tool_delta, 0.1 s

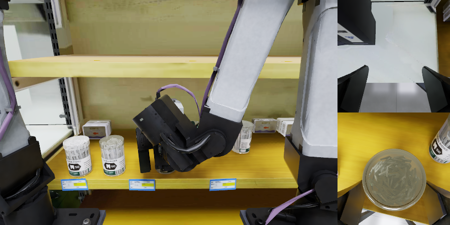R -11 264 447, -20 35 91, 97 -3 22, 87. L -499 68 436, 0 56 83, 100 0 0, 87. Camera 298, 0 30 95, 100 1 0

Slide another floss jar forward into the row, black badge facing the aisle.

R512473494543501488501 L500500500
